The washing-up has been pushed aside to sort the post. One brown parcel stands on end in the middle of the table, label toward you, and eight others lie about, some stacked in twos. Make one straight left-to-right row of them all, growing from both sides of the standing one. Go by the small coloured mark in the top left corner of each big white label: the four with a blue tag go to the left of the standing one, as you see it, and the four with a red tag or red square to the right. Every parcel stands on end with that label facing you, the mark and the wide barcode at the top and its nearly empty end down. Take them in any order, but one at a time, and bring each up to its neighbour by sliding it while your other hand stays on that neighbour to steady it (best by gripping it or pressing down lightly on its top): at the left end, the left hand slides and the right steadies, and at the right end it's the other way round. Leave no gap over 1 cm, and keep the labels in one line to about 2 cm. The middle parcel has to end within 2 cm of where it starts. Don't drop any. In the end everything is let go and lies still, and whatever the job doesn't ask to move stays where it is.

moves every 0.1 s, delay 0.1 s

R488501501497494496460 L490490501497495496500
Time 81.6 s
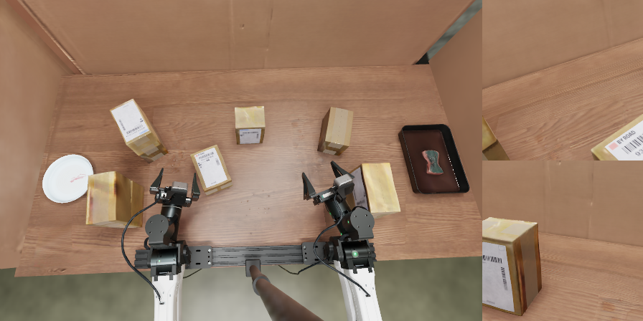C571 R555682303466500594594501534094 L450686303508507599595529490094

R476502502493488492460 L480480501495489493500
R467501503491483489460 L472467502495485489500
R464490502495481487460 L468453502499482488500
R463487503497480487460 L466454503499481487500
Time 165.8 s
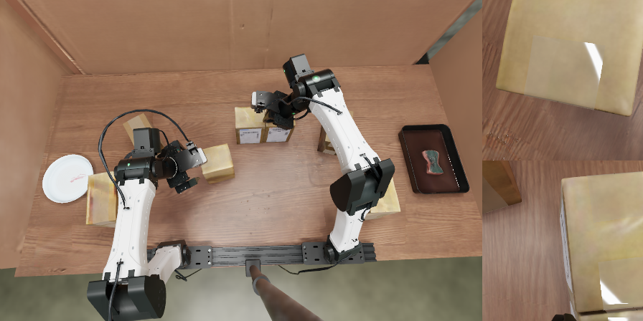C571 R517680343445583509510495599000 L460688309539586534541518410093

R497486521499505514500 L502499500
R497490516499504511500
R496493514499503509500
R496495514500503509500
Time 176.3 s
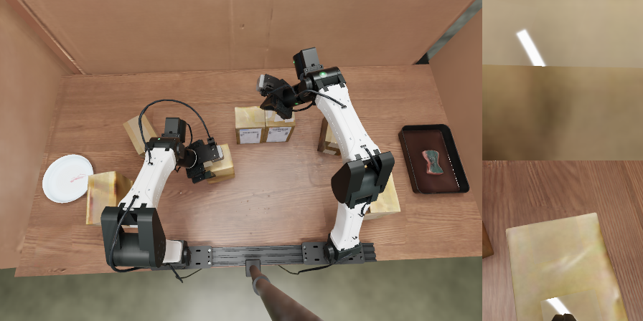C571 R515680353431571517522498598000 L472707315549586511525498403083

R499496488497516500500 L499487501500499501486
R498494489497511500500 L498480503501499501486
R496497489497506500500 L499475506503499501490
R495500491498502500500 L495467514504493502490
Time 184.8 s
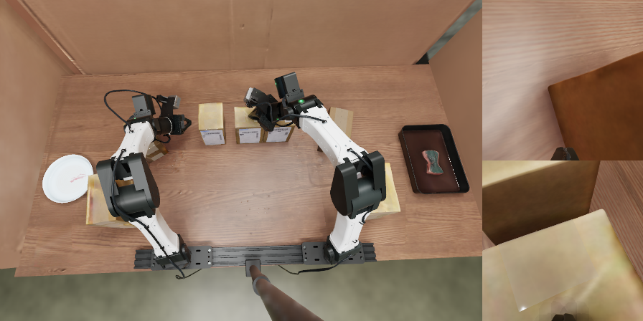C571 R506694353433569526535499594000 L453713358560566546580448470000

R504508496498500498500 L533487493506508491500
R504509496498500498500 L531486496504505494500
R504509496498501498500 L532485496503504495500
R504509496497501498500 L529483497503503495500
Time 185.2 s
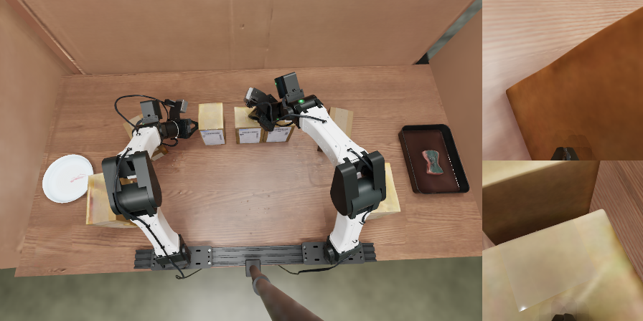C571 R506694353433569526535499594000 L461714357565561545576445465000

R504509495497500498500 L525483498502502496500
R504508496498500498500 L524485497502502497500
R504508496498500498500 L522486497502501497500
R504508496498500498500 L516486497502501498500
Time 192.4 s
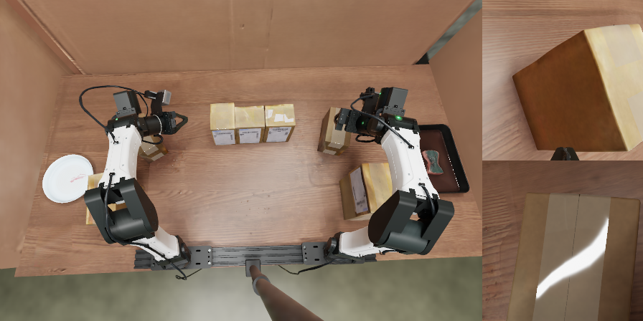C571 R589694347492585553597518486093 L453688349566559547575442468000

R504511503
R504508502
R504507501
R504506501
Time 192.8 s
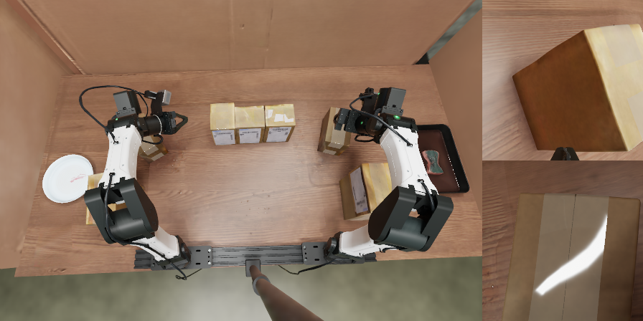C571 R589695348492585553597518485093 L453688349566559547575442468000

R505507500
R505506500
R504506500
R502503500
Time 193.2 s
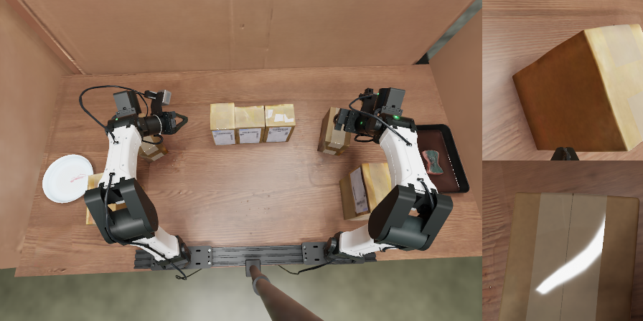C571 R589697348492585552597518484093 L453688349566559547575442468000

hold
hold
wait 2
R500502502
R500505503
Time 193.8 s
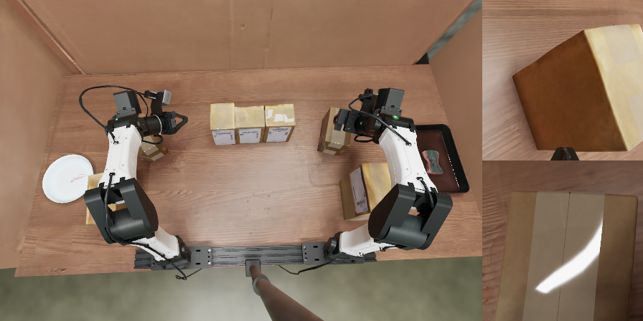C571 R590697348493585552597518484093 L453688349566559547575442468000

R500507504
R500508503
R500508504
R500507504
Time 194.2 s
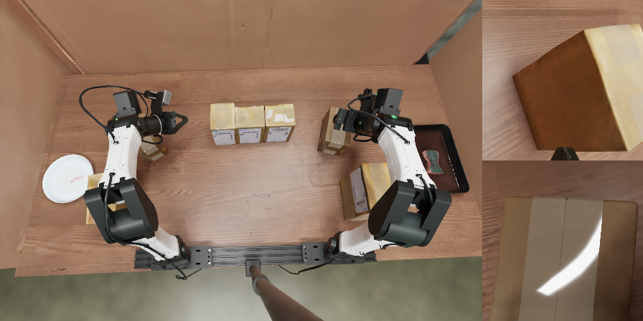C571 R590699350493585552597518484093 L453688349566559547575442468000

R499508504
R499507503
R500507503
R500507503
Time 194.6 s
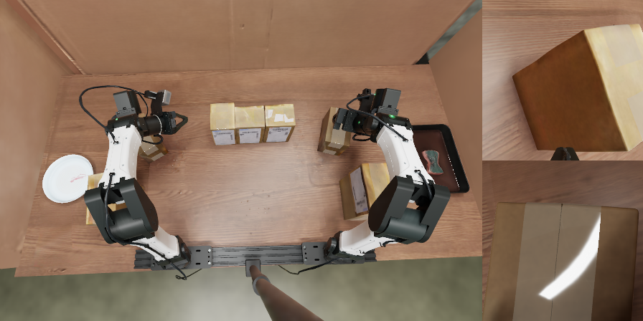C571 R591701351493585552597518484093 L453688349566559547575442468000

R500508504
R500508504
R500509504
R500507503
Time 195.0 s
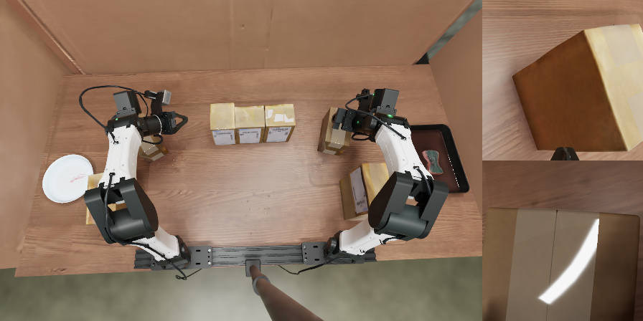C571 R591704352493585552597518484093 L453688349566559547575442468000

R500504501
R500502500
hold
hold
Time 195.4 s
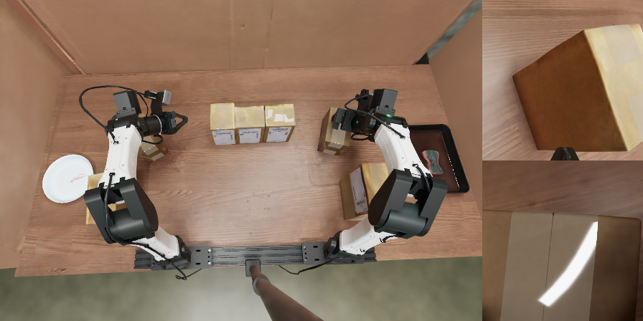C571 R591705353493585552597518483093 L453688349566559547575442468000

hold
R496501501
R493500501500498500500
R491500501
R488500502500497500500
R487500502500496500500
R488500502501497501500
R491500501
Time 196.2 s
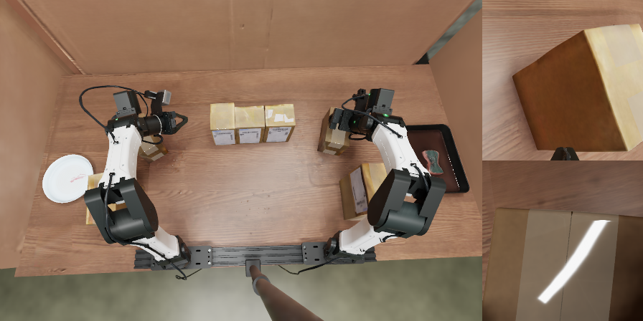C571 R588705353492585552597518486093 L453688349566559547575442468000

R493500500
R494501501
R495503504
R495505505
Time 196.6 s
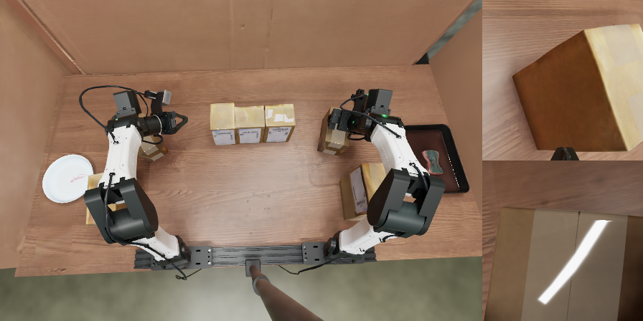C571 R588705354492585553597518486093 L453688349566559547575442468000

R496508504
R496508504
R496505503
R497504504499500498500
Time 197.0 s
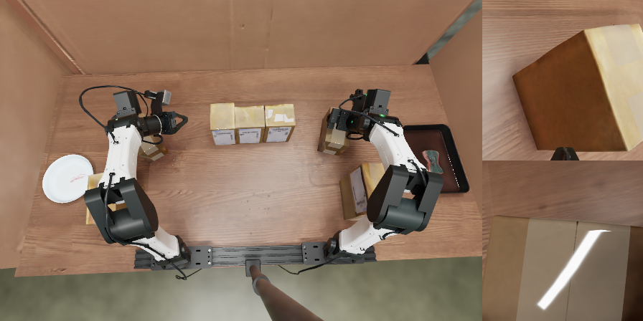C571 R588708355492585552597518486093 L453688349566559547575442468000

R499504505499502496500
R500503508500503493500
R501500508500503494500
R502497509501504494500
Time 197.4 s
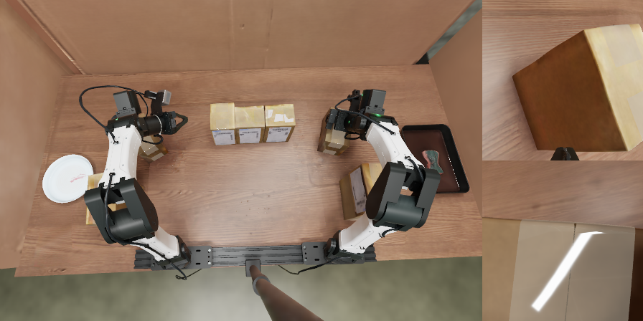C571 R588710356496586551598513484093 L453688349566559547575442468000

R503494511502504494500
R504491514503504494500
R504490516503504493500
R503488516504503494500
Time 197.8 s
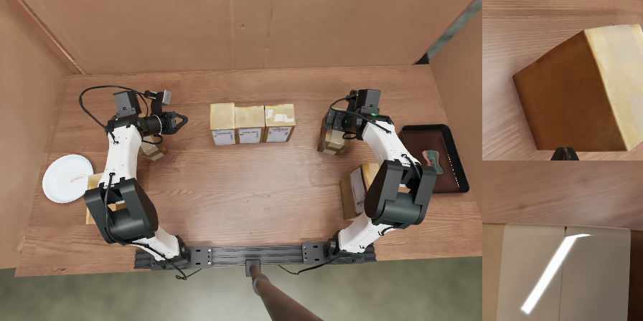C571 R589712357503587549598508480093 L453688349566559547575442468000

R503489516504504494500
R504492514503504493500
R504494514502505492500
R503493513502504493500
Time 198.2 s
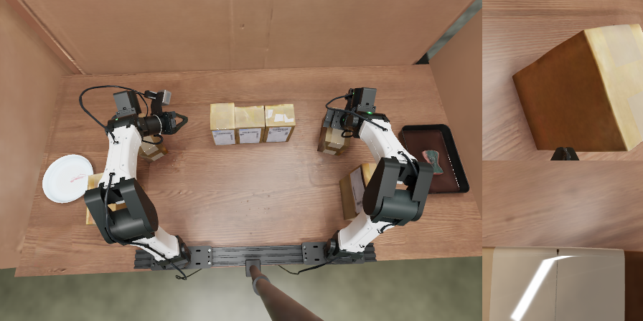C571 R590713358510587549597502476093 L453688349566559547575442468000

R502492511502503495500
R502492508502502497500
R501494505
R499496504501500499500
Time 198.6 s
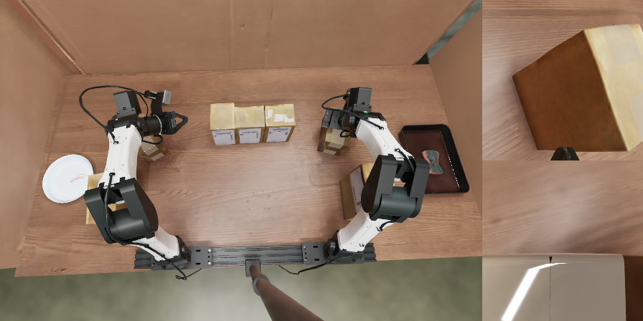C571 R591714358514587548597499474093 L453688349566559547575442468000

R499498501
R498501499499500499500
R498501499
R498501499
R498501499
R498501499
R498501499
R498501499
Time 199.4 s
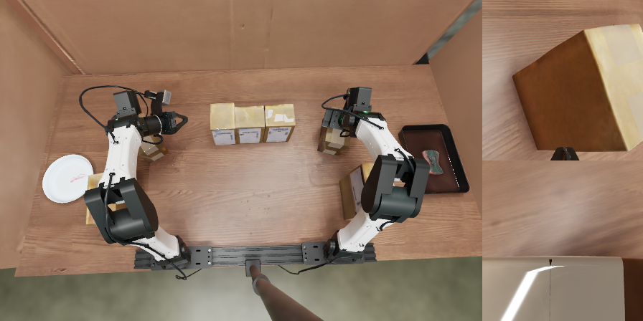C571 R591714359514587548597499474093 L453688349566559547575442468000

R498501499
hold
hold
hold
